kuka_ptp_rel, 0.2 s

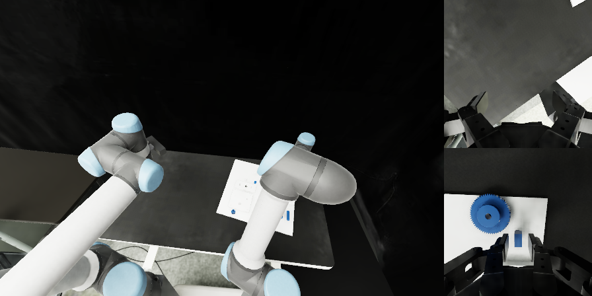R joints -211 -64 103 -129 -90 -18, 578 -438 53, 1 0 -100, -22 -98 0, 27. L joints -204 -117 115 -90 -89 18, 335 247 307, 3 0 -100, -68 -74 -2, 85. Camera -127 -43 964, 70 1 -71, 3 -100 3

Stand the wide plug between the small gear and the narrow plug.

R: PTP_REL {A1 0.03, A2 0.71, A3 0.45, A4 -1.16, A5 0.00, A6 0.03}
R: GRIP(27.5)
